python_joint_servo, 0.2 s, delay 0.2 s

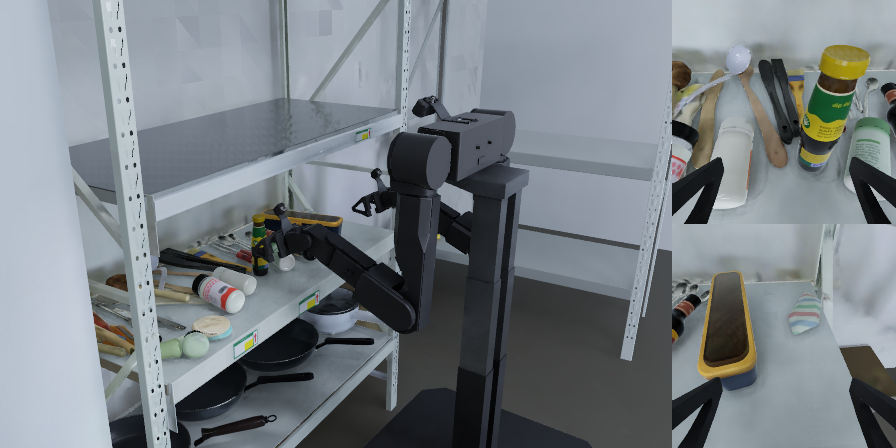R joints 2 6 -2 -114 -5 0 43, 442 -233 119, 93 0 -37, 0 -100 1, 99. L joints -1 -5 2 113 6 2 -43, 449 237 125, 94 1 -35, 2 -100 3, 99. Camera -669 1454 787, 55 -76 -34, -81 -59 0
right.servo_j([0.029, 0.101, -0.030, -1.981, -0.092, -0.003, 0.759])
right.gripper.move(0.099)
left.servo_j([-0.010, -0.085, 0.042, 1.967, 0.112, 0.028, -0.743])
left.gripper.move(0.099)

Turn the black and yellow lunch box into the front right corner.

right.servo_j([-0.111, 0.094, 0.015, -1.918, -0.083, 0.005, 0.930])
